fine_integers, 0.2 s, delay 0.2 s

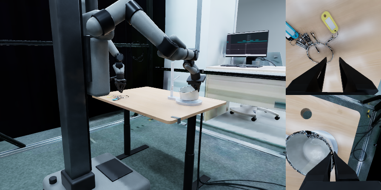R 555 -268 90, 42 5 -91, 27 -96 8, 7. L 325 251 38, 1 -1 -100, 34 94 0, 34. Camera -503 -929 316, 65 73 -21, 75 -67 0
55505,-26767,9049,30205,4382,6785,708,32503,25102,3804,5345,30817,-77,3440

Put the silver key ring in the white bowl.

55507,-26765,9053,30200,4390,6785,0,32640,24956,2791,5508,30818,102,3575
